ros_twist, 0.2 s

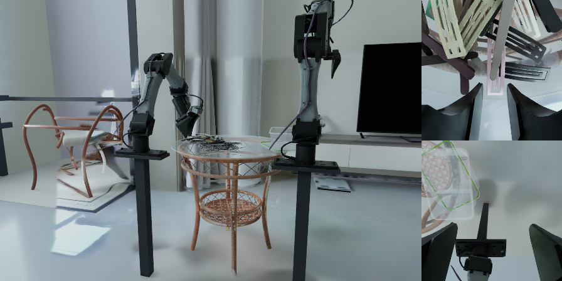R 271 -353 305, 47 -1 -88, 0 -100 2, 87. L 362 252 22, -16 -51 -85, -96 27 2, 28. Camera -959 -281 252, 94 29 -18, 30 -95 0

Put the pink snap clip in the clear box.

right_twist: {linear: {x: 0.000, y: 0.000, z: 0.000}, angular: {x: 0.00, y: 0.00, z: 0.00}}
right_gripper: {position: 0.087}
left_twist: {linear: {x: -0.001, y: -0.001, z: -0.004}, angular: {x: 0.00, y: 0.00, z: 0.00}}
left_gripper: {position: 0.028}
